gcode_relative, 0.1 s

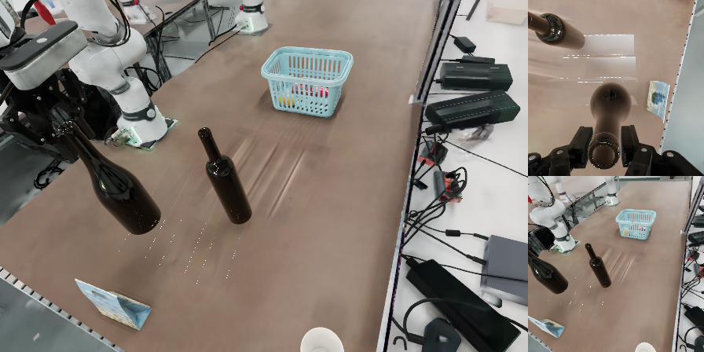R 402 -420 436, 1 2 -100, 19 -98 -1, 30. Camera 888 -614 742, -34 56 -75, 91 41 -11

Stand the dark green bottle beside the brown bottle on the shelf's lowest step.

G91 G1 X11.4 Y1.2 Z-0.1 A0.0 B0.0 C0.0 S0.0
